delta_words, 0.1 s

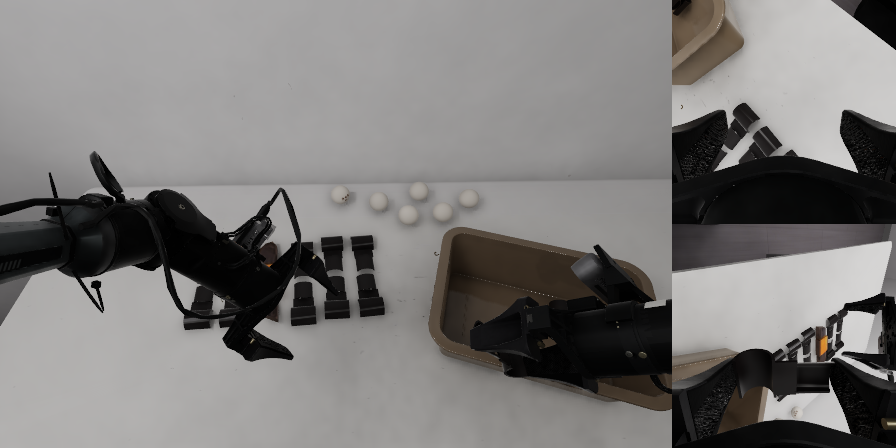R 176 399 165, -64 74 22, -74 -67 6, 80. L -48 455 234, 59 80 -3, -60 41 -69, 93. Camera 586, -1 75 66, 100 2 0

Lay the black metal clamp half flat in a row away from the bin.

R left 35 up 57 away 5 tipaway 13 ccw 1 tipleft 16 close 11 L right 59 up 65 near 13 tipnear 8 ccw 4 tipright 16 open 1
